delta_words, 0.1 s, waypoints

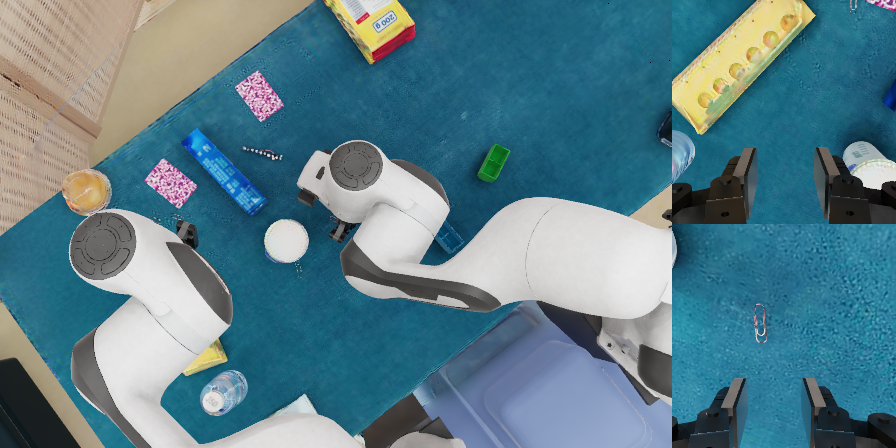R 25 1145 128, 1 100 -9, 49 7 87, 30. L -231 954 22, 0 100 -6, 34 5 94, 32. Camera 1224, -1 100 10, 100 1 0

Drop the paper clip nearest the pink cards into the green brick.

R left 21 down 29 near 6 tipaway 3 ccw 5 open 1 L left 13 up 3 near 21 tipaway 2 ccw 2 tipleft 1 open 1
